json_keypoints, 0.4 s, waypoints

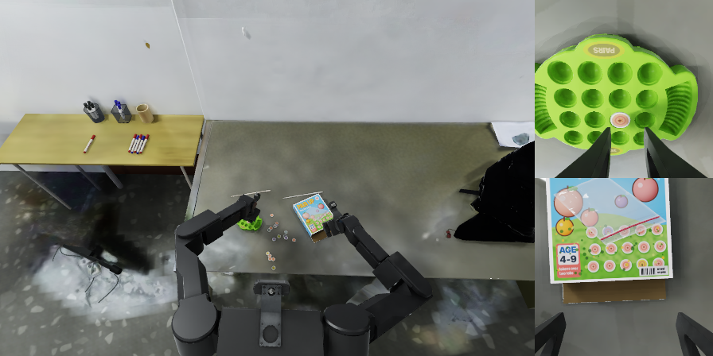R 483 -269 112, 38 19 -90, 43 -90 -1, 85. L 532 128 43, -3 2 -100, -42 -91 0, 25. Camera -82 -12 1330, 56 4 -83, 4 -100 -2
{"right": {"points": [437.1, -291.5, 220.7, 460.4, -221.2, 112.7, 505.5, -316.1, 111.7]}, "left": {"points": [535.8, 126.1, 163.2, 522.9, 107.3, 43.2, 541.8, 148.5, 43.3]}}

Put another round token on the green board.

{"right": {"points": [437.2, -291.5, 220.7, 460.3, -220.9, 112.6, 505.7, -316.7, 111.7]}, "left": {"points": [543.6, 81.6, 194.7, 549.5, 54.0, 75.8, 569.0, 95.5, 76.0]}}
